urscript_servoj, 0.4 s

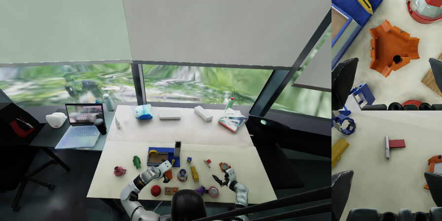R joints -13 -44 -15 17 24 21 55, 326 -257 48, 74 50 -45, 51 -85 -11, 82. L joints -51 50 -29 -17 -53 82 -15, 296 86 58, 31 -39 -87, -80 -60 -1, 82. Camera -73 66 1016, 70 4 -71, 6 -100 0
servoj([-0.2291, -0.7751, -0.2569, 0.2990, 0.4130, 0.3714, 0.9672]) # right
rq_move(0) # right
servoj([-0.8955, 0.8704, -0.5128, -0.2885, -0.9188, 1.4287, -0.2625]) # left
rq_move(0) # left

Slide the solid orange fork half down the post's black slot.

servoj([-0.8889, 0.8278, -0.5622, -0.2355, -0.8738, 1.3714, -0.2578]) # left
